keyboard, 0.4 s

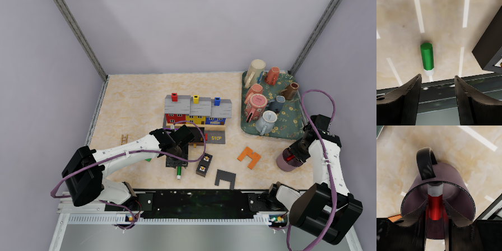R 431 781 287, 31 93 19, 49 2 -87, 18. L -62 798 251, 16 98 12, 99 -15 -5, 42. Camera 863, -3 87 50, 100 3 0

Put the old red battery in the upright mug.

R> a2 f1 s5 k1 x18
